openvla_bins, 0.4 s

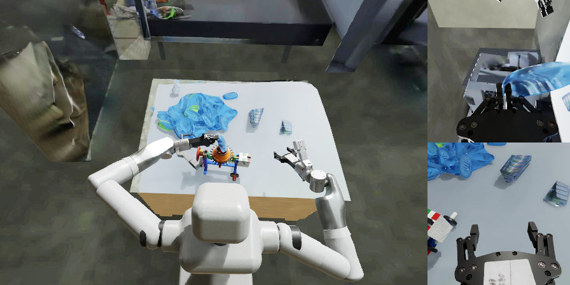R 350 48 1147, -33 -46 82, 93 -29 21, 69. L 17 -22 1068, 98 -20 -7, 16 47 87, 4. Camera 1243, 1 -51 -86

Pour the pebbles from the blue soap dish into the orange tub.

128 128 128 128 128 128 255 121 128 131 125 142 120 0
